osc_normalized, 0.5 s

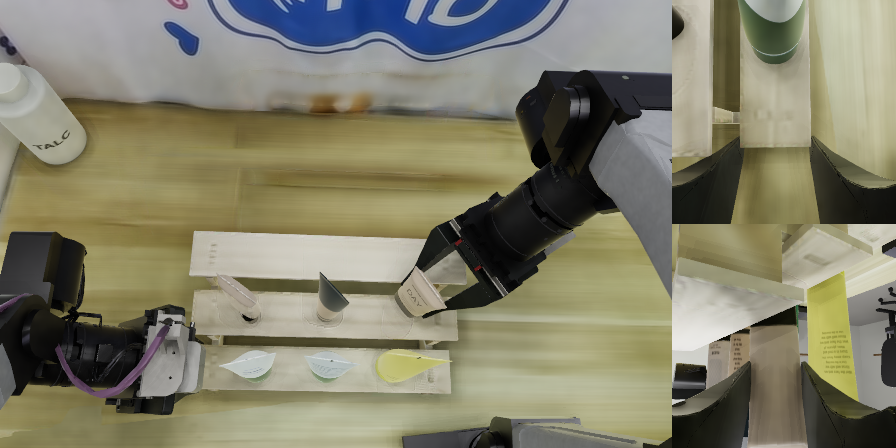R 178 -144 152, -25 48 -84, -90 -44 2, 34. L 137 105 41, -11 -79 -61, -99 13 2, 48. Camera 89 -10 658, 31 -10 -95, -10 -99 7

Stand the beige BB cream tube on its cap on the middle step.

[-0.003, 0.000, -0.004, 0.000, 0.000, 0.000, 0.45, 0.000, 0.000, 0.000, 0.000, 0.000, 0.000, 0.17]
